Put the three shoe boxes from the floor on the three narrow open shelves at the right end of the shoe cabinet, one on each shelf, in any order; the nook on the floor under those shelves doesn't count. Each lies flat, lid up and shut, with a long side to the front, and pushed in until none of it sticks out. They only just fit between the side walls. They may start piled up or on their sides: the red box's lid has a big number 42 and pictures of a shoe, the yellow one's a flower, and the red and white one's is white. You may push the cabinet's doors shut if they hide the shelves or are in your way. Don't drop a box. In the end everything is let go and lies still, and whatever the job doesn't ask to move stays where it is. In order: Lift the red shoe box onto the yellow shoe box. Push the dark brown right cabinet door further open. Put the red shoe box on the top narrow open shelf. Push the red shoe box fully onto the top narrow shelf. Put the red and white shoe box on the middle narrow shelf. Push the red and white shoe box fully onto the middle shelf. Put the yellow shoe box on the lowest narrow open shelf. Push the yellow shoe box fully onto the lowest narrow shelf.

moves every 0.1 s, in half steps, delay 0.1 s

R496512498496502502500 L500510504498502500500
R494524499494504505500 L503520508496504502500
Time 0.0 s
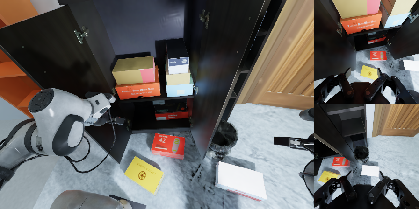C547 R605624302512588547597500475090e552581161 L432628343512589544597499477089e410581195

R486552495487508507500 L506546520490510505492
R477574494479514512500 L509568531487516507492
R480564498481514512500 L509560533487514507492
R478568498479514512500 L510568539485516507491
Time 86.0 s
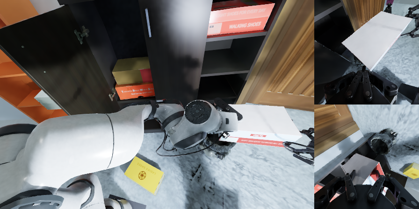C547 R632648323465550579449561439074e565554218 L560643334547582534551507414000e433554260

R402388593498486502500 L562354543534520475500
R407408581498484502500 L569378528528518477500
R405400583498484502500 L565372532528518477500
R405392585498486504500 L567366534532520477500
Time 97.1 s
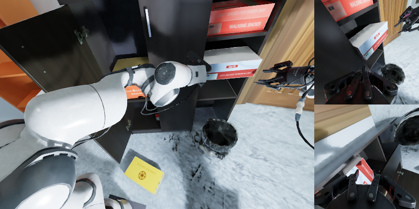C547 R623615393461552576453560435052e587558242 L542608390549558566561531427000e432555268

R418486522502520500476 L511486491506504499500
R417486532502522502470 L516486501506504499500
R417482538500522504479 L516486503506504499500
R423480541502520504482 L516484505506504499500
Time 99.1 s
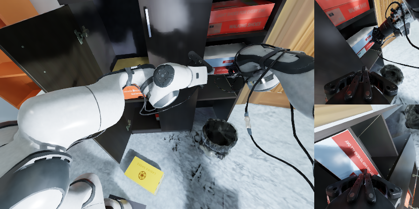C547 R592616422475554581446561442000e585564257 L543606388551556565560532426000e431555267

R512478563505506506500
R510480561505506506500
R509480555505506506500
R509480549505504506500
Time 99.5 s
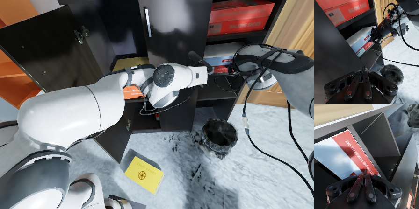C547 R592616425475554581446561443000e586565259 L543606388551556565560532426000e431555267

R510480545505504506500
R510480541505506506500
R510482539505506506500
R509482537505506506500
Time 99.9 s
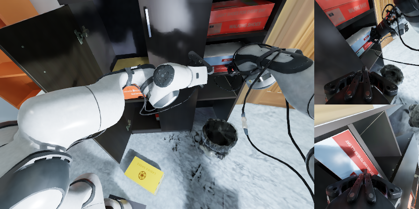C547 R592616426475554581446561443000e586566261 L543606388551556565560532426000e431555267

R509480535505504506500
R509478531506504503500
R510476521506502501500
R507478511
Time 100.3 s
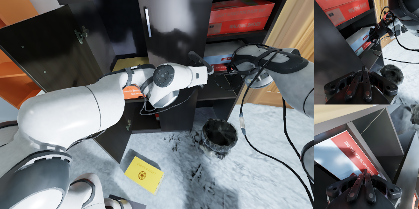C547 R593616430476553581444561444000e587568264 L543606388551556565560532426000e431555267

R502484502
R500490496
R497498494
R497502492
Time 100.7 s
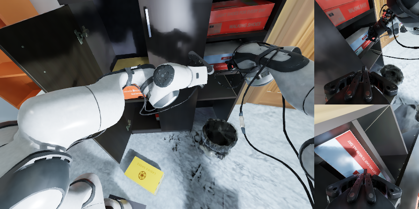C547 R594613432476551583443562446000e588569265 L543606388551556565560532426000e431555267

R497502492
R497502492
R497502492
R497502492
R497502492
R497502492 L498502498
R497502492 L498504498
R497502492
R499502494
R502500496
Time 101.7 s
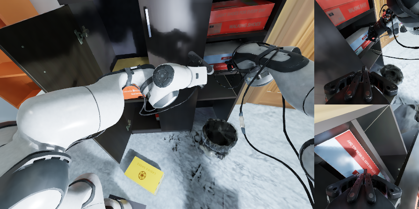C547 R593614431476551582443562445000e588569264 L543607387551556565560532426000e430555267

R502500498
hold
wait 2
R507500489 L492508501498498504500
R510500477 L484518499499498506500
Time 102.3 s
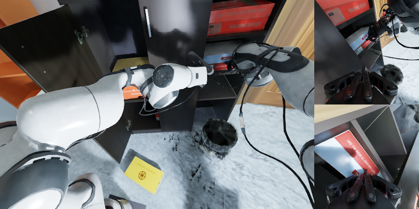C547 R593614431476551582443562445000e587568263 L543607387551556565560532426000e430555267

R515500448500500502514 L464538499497496512500
R517498424500500502508 L446554499498494518500
R512496431500500502506 L450546499498494518500
R511498419498498500504 L445550497498494518500
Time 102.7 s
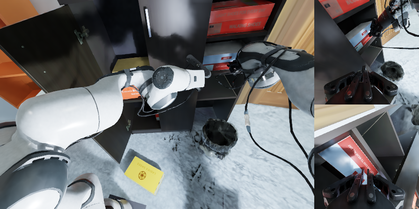C547 R597614425477551583443562446011e587566259 L539612387547560565559534426000e429554266

R506500413498498502509 L441552495498492518500
R509502405500498502509 L435562494496490520500
R503512399498496504507 L429568494496490522500
R495522396499496506507 L427568495496490522500
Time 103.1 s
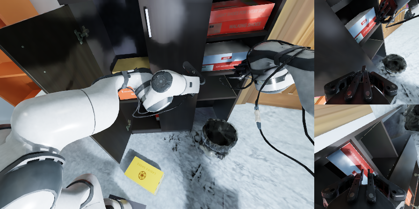C547 R599615413476551582443561445018e583561250 L530621387539566565557538427000e427554265

R489528399499496506506 L427568497496490522500
R476540408499496508500 L427566497496490522500
R465546419499496510500 L427566497498490522500
R457552428499496512500 L430566498498488522500
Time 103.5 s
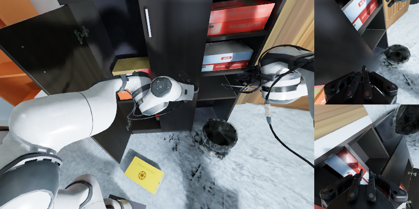C547 R599621399474552581441558444024e578557241 L520632386529572563554542427000e426554264

R452556438499496512505 L430566498498488522500
R451556446499496514506 L430566498498488522500
R447554453499496514505 L430564500498490522500
R459532470501496512500 L448544503499492516500
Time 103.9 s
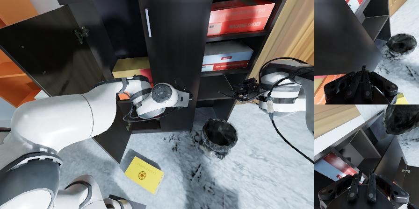C547 R593632389470553579439553441030e573555237 L510643385517576562551547428000e426554264

R455530472501496512500 L448544505499492516500
R451532472503496512500 L444550505502490518500
R443542467503496514500 L436560506500490522500
R454528476503496510500 L455546508501492516500
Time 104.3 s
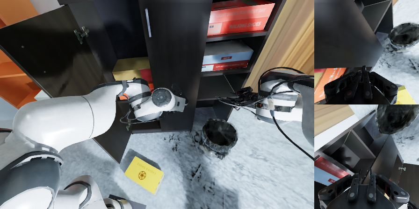C547 R588641384466553578437549440030e572555235 L501651384509579561549550428000e426554264

R453532474503496510500 L455550510499492516500
R449532474503496512500 L451558511499492516500
R443540469503496514500 L441568511498490520500
R454526478503496512500 L457556512499492514500
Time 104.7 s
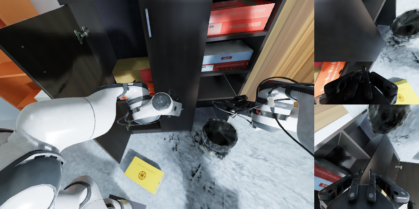C547 R582649378462552577435545438030e571555235 L493658382500581559546552428000e426554265

R454530476503496512505 L457558512497492514500
R450532476503496512505 L453560512497494514500
R443542471503496514505 L443568511495494516500
R452528482503496512500 L455554512497494512500
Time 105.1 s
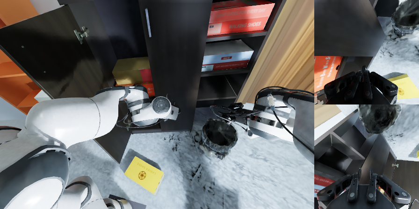C547 R577658373458551575434540436035e571555235 L486667381493583555544552427000e428554266

R452532482503496512500 L453556510495494512500
R450536482503498514500 L449560509493496513500
R444548477501496514500 L438568508491496515500
R453538486501496512500 L451554511493498513500
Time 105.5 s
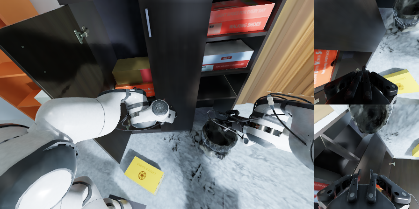C547 R571665367455550574433536435035e571555235 L479675380488585551544551426000e430555269

R453542488501496512500 L449558509491498511500
R451546490503498514500 L448562507489500509500
R444558485503498516500 L440572503485498509500
R453544492503498514500 L456558506488498505500
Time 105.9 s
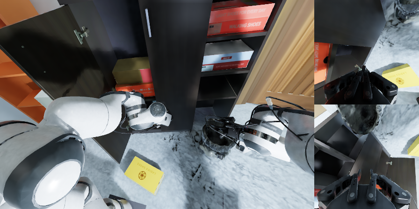C547 R565674360452549573432531434035e573555237 L470684378481587545541549423000e432556272

R453548490501496514506 L458562504486498501500
R451548490501496516506 L456568502484500501500
R444556485501496516505 L447576497480500502500
R453544492503498514500 L458562502486498499500
